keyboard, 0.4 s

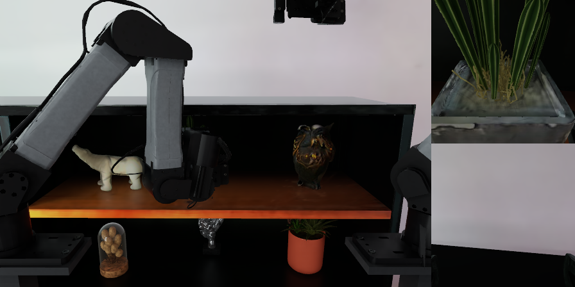R 180 -117 725, -12 22 97, 99 1 12, 98. L -49 221 732, -10 8 99, 99 -2 10, 98. Camera 494, 0 22 98, 100 0 0

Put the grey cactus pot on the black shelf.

L> x59
